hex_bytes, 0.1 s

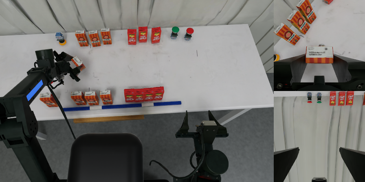R 217 666 196, -1 8 100, -100 0 -1, 79. L -288 799 491, 37 67 64, 65 30 -70, 47. Camera 927, 0 92 39, 100 0 0

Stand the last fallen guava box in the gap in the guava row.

8008008008008008000CD7DD7E978B8667A4741A4C
